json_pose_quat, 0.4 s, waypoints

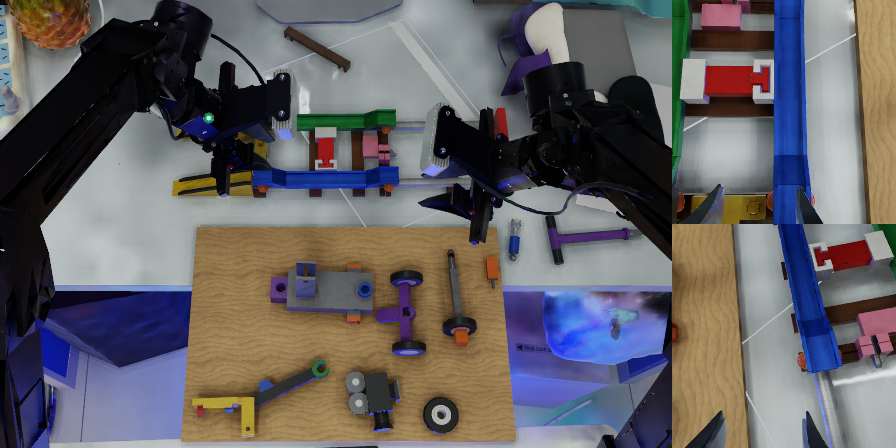R 353 -133 74, 11 73 -67, 98 -19 -5, 32. L 411 60 69, -2 -59 -81, -100 2 1, 33. Camera -5 -2 855, 37 -2 -93, -4 -100 1
{"right": {"position": [0.353, -0.133, 0.074], "rotation": [0.275, -0.710, -0.576, -0.298], "gripper": 0.032}, "left": {"position": [0.411, 0.060, 0.069], "rotation": [0.223, 0.666, -0.679, 0.212], "gripper": 0.033}}

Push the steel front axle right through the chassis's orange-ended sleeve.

{"right": {"position": [0.276, -0.145, 0.086], "rotation": [0.172, -0.851, -0.385, -0.312], "gripper": 0.033}, "left": {"position": [0.258, 0.042, 0.091], "rotation": [0.264, 0.639, -0.677, 0.253]}}
